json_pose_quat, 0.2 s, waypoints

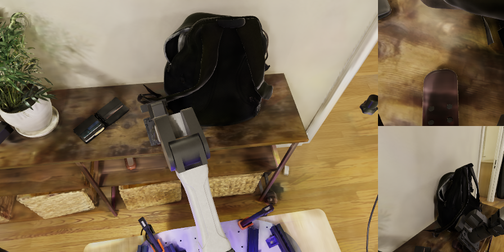R 514 101 16, 58 12 -80, 20 -98 0, 40. Camera -70 93 999, 54 -9 -84, -16 -99 1
{"arm": {"position": [0.514, 0.101, 0.016], "rotation": [0.032, -0.945, -0.094, -0.313], "gripper": 0.040}}

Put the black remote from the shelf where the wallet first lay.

{"arm": {"rotation": [0.032, -0.945, -0.093, -0.312], "gripper": 0.063}}
